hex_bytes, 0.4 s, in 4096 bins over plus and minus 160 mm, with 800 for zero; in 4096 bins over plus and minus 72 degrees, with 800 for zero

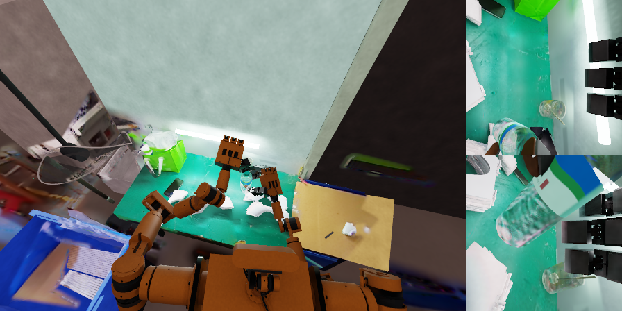R 104 1038 637, -69 71 9, -35 -23 -91, 42, tips -129 -50 135, -160 -116 131, -113 -124 127, -92 -151 115. L 31 874 656, -3 100 0, -58 -2 82, 76, tips -131 53 135, -169 139 127, -144 166 126, -118 191 114. Camera 1258, 1 78 63, 100 -1 0

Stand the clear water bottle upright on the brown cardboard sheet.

A2670B51287A7CF878A4E800800800800800800800800800800800800ADF99A98290B86868B5FD800800800800800800800800800800800800
